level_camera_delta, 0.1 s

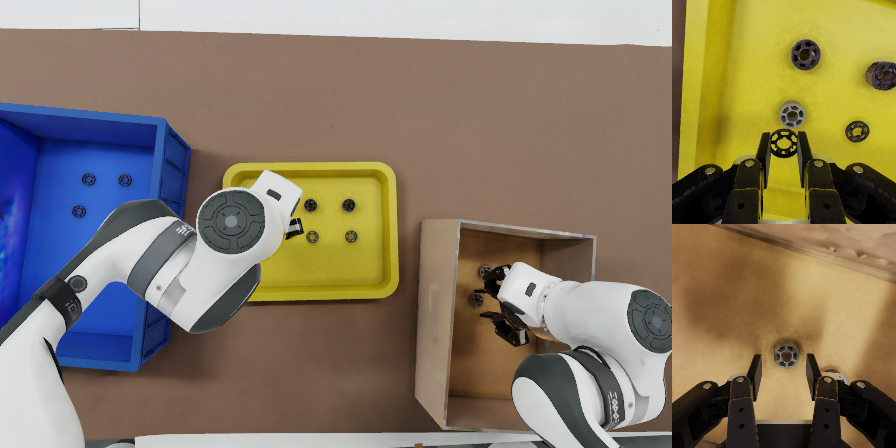R 316 819 -84, -19 98 -4, -20 0 98, 43. L -92 795 35, 0 100 -1, 97 1 26, 24. Camera 862, 4 100 8, 100 -4 0

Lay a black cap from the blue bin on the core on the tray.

R499510500500500500499 L504517507501500499476
